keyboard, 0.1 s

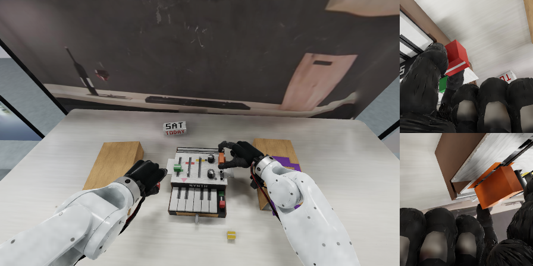R 80 515 338, -85 53 4, -5 -1 -100, 56, tips -19 -108 188, -19 -179 188, -4 -125 121, 9 -128 111, 20 -126 100. L -135 496 228, 37 93 1, -5 1 100, 15, tips 7 127 183, 0 161 181, 1 124 124, 13 124 111, 23 124 101. Camera 613, -1 74 67, 100 1 0

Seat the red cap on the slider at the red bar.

R> d1 r9 s12 l2 z3 L> d15 r11 w8 x15
